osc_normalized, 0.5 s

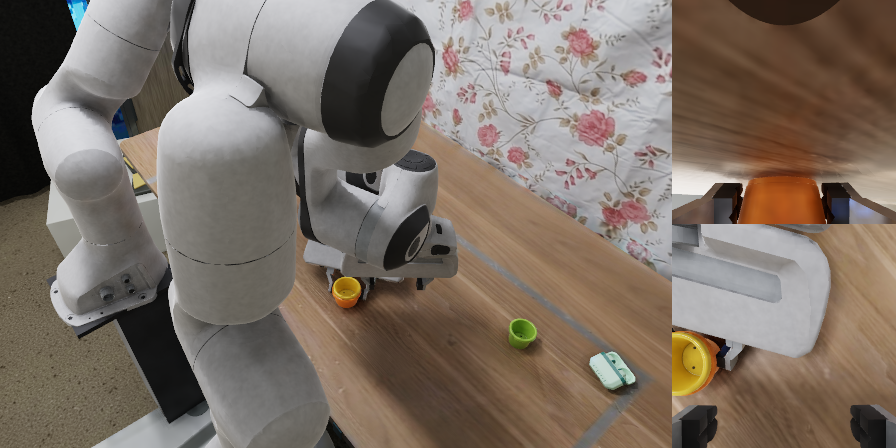R 348 -152 82, -1 0 -100, 77 -63 -1, 78. L 305 -71 15, -67 -47 -57, 58 -82 0, 46. Camera -117 -556 837, 45 55 -70, 78 -63 0

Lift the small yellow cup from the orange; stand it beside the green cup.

[-0.189, 0.280, -0.046, 0.003, 0.006, -0.236, -0.99, 0.000, 0.000, 0.000, 0.000, 0.000, 0.000, -0.06]
